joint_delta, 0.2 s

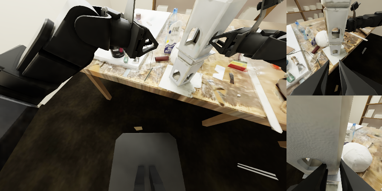R joints -70 77 76 -121 -84 -13 12, 570 -261 256, 83 50 -25, 51 -86 -1, 26. L joints 63 -34 -55 131 71 23 -56, 483 -4 285, 43 -80 -42, -88 -47 0, 25. Torso joints 127. Base. Camera 216 26 418, 51 0 -86, -1 -100 0

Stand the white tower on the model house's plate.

R500501500506500500499474 L500500500500500500500501 B500500500
